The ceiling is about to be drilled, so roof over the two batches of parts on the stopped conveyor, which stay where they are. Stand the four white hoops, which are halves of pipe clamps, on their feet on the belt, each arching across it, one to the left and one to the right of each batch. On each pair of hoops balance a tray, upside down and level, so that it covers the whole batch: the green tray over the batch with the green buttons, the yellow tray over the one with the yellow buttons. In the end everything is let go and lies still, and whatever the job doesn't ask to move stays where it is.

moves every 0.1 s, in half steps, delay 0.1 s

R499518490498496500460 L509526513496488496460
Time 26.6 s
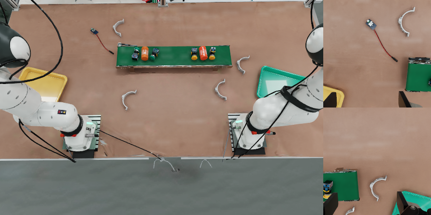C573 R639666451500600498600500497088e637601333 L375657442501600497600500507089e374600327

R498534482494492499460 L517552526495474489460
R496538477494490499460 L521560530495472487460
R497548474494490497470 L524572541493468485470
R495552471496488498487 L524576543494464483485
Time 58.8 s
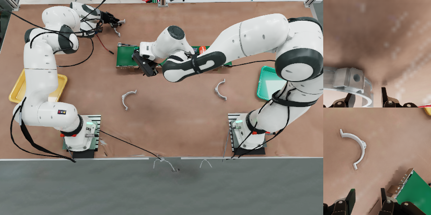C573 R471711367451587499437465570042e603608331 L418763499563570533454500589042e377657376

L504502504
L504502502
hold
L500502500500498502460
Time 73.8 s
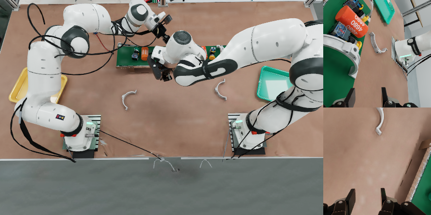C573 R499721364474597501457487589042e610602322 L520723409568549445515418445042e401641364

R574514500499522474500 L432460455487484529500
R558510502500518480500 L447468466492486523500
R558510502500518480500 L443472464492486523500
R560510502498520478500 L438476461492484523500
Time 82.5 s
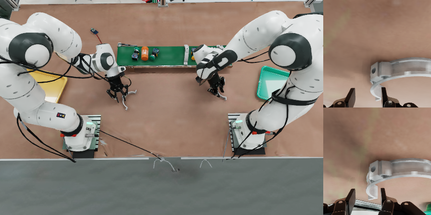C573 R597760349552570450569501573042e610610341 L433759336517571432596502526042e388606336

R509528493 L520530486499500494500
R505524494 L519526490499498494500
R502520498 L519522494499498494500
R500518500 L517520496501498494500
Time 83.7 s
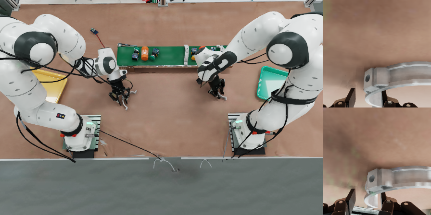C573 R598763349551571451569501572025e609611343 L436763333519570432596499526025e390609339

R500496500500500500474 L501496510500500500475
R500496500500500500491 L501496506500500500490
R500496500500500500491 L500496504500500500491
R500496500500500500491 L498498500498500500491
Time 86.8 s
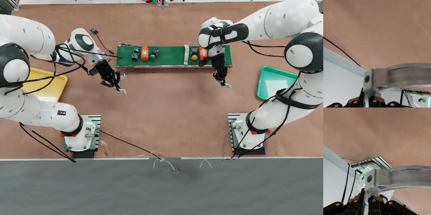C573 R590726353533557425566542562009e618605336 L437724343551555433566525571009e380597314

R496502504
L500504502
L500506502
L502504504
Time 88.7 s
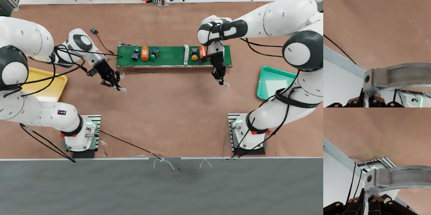C573 R585720354528554421565550557009e618606338 L439722346556553437557531576009e379596312

R448462541486508523491 L495452530479470506491
R443476542483508524491 L497454528479470506491
R433484543481508526491 L499452530477466508491
R444496534482506520491 L500458522481472506491
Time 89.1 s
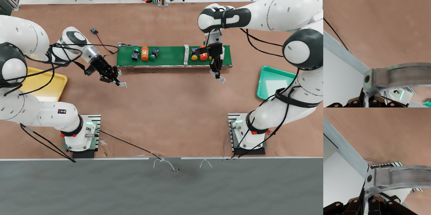C573 R577712359517553417560562551009e619607340 L439718352566548442542541581009e378596313

R437498544484508522491 L497458526479470508491
R429498547483508526491 L497456530477466508491
R442500540486508523491 L498462522481472506491
R437502546487508525491 L495462526479470506491
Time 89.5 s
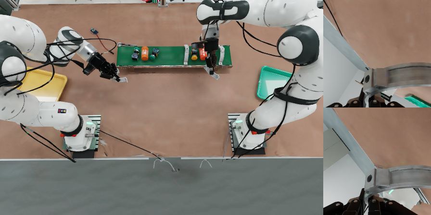C573 R568710364507549413554571545009e618610345 L439715357573545448527551582009e377596313

R429502549489510529491 L497462530475466505491
R444504540490508523491 L498466520481474504491
R437506544491508525491 L496466522479472504491
R429508547491510527491 L497466526475466505491
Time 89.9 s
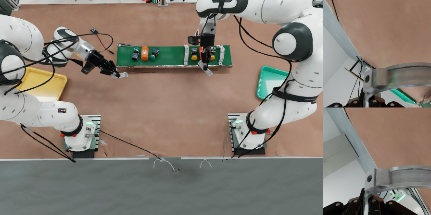C573 R559708369497547412547579540009e617613350 L440713362579542455514560579009e376596313

R442510540494508523491 L496470518479472504491
R437514546495510526491 L496474520477470506491
R428518551497512528491 L496476524475466505491
R441520542498510522491 L496478516479474506491
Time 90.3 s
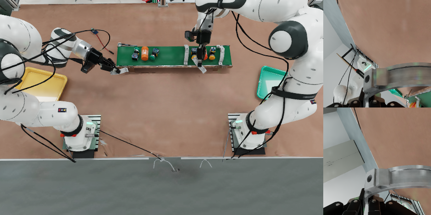C573 R550707374487544411538585536009e617617353 L440711368585538463501569572009e376596313

R433524547500512524491 L494482519479470506491
R424524552501514528491 L495482526475466505491
R437524544502512524491 L494484517481472506491
R433524549503512524491 L494484519479470506491
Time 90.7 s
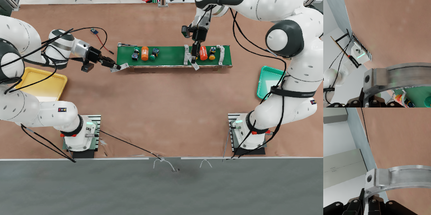C573 R541707379477542412529589535009e616620357 L441710373589535471490577563009e376596313

R424526552505514527491 L494482523475466505491
R435526546506512523491 L494482517481472504491
R431528549507514525491 L494482519479470504491
R422528552509516527491 L494484523476466503491
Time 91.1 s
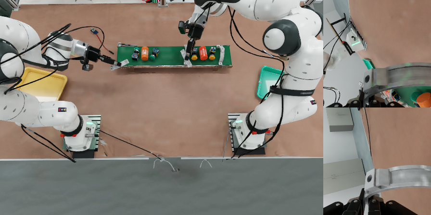C573 R532707385468542415521590537009e616622359 L441710378592534480480583552009e375596312

R435528546508514521491 L494484517479472504491
R433530547510512521491 L494484519477470504491
R424532552512514523491 L494484523476468503491
R435530546510512521491 L494484517479472504491
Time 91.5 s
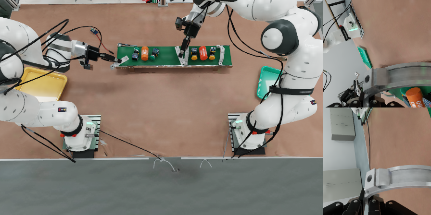C573 R523708390458543420513590542009e615624360 L441710384594533491472588538009e375596312

R429536549512512521491 L496484520477472504491
R422542552514514522491 L500484524476468502491
R431540547512512519491 L500484516480474502491
R429552545514512520491 L502486518478472502491
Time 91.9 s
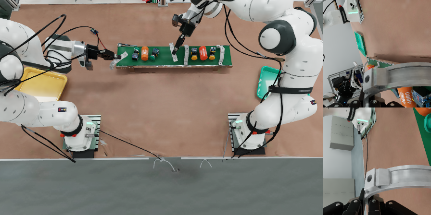C573 R514710396449544426506588547009e614627362 L440709390595533502468592522009e376596311

R427564547516514520491 L504488523476470502491
R438562540514512516491 L504486517480474502491
R440576538516512516491 L506486521478472502491
R442586538520514518491 L507486527474468501491
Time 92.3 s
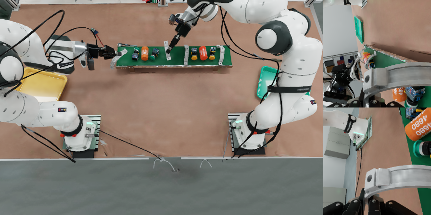C573 R506716401441545433502584554009e612630364 L440710396594533512466594507009e376596310

R453576531519512514491 L506486519480474500491
R466586521521512514491 L508486523478472500491
R479592512525512515491 L507488533474468499491
R487588505525512513491 L505490547470462497491
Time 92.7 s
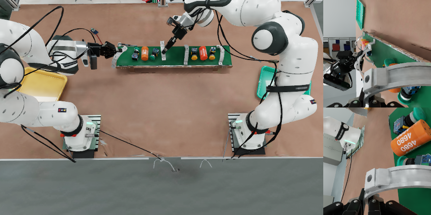C573 R500724405434547441498577564009e611632365 L440711402591535523467594489009e377596310

R496580498521512510491 L508490555468462497491
R500558496514508505491 L511494566468460495491
R504540496508506503491 L512500574468460495491
R504528498 L514518578469460493491
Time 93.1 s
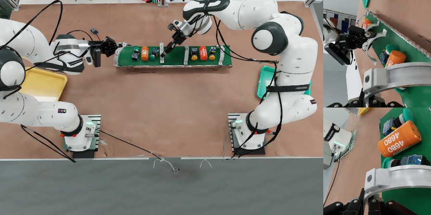C573 R499732405430548447497572570009e610632365 L440711412585538537473591468009e378596311

R504524500 L514538582469462493491
R504522500 L513538564477474494491
R504524498 L512554556477474494491
R502526498 L511566553477472494491
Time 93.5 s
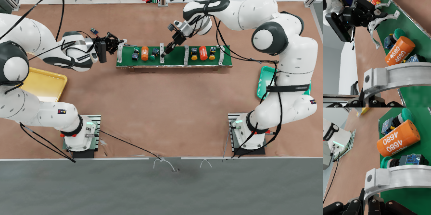C573 R499732405430548448497571570009e610632365 L440717421579541546484586452009e379598318

R502526498 L511564545479474494491
R502524496 L515566532480476496491
R500522498 L512562521482478496491
R500520500 L511554513486480497491
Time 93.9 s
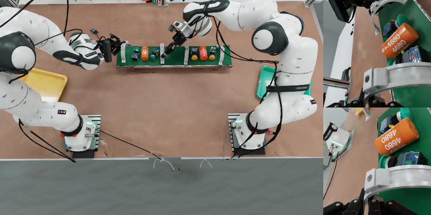C573 R499734405430549448497571571009e610632365 L440727426573544553495580440009e380601327

R500520500 L509540509490486499491
R500530500 L507526507496492502491
R500536500 L505514507
R500536500 L505504507
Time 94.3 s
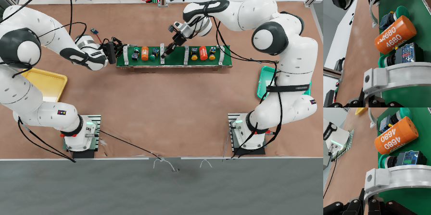C573 R500735405430549449498571571009e610633365 L441734426570546555501576435009e381603332

R498532502 L505500507
R498526502 L505498507506502503491
R498522504 L505498507506502503491
R498520504 L506500505506502503491
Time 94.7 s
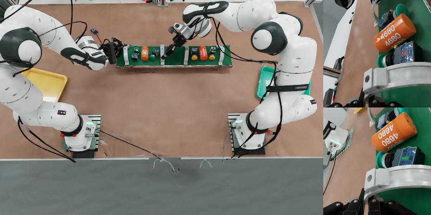C573 R500736405430549448498571571009e610633366 L441734426570546555501576435009e381604333

R498518504 L506504505506502503491
R498516502 L505508507506502503491
R498512502 L507512507506504503491
R498506502 L507514507506504503491
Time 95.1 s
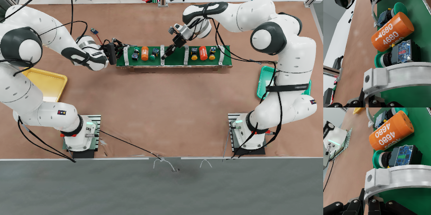C573 R500738405429549449498571571009e610634366 L441736426569546555501576435009e381604334

R498504502 L507508509506502501491
R498504502 L507502509506502501491
R498504502 L505496509506502501491
R498504502 L505492509506502501491
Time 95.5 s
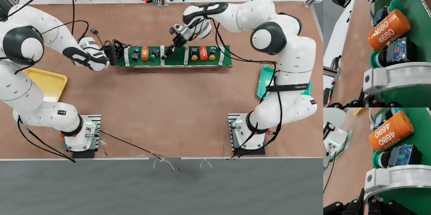C573 R500738405429548449498571570009e611634367 L441738426569547555500576435009e381605336

R498504502 L505492509506502501491
R498504502 L503492506506502501491
R498504502 L503494506506502501491
R498504502 L502496502
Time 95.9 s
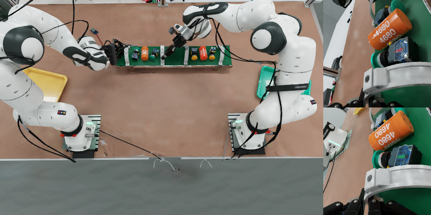C573 R500738405429548449498571570009e611634367 L441738427570546555500577436009e381605336

hold
hold
hold
hold
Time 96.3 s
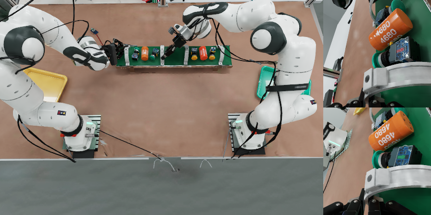C573 R499738405429548449498571570009e610635367 L442737427570545555499578437009e381605336

hold
hold
R502504500500500498527 L500500500500500500527
R502504500500500498527 L500500500500500500527
R502504500500500498527 L500500500500500500527
